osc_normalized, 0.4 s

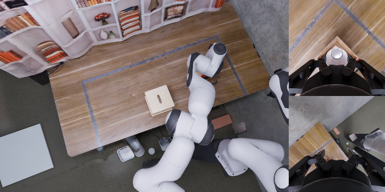R 267 -496 309, 0 1 -100, -79 61 1, 85. L 564 -325 93, 11 -13 -99, -74 -67 0, 68. Camera 188 254 1396, 23 -9 -97, -34 -94 0

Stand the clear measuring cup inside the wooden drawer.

[0.000, 0.000, 0.000, 0.000, 0.000, 0.000, -1.00, 0.004, 0.000, 0.008, 0.001, -0.007, 0.000, -0.93]
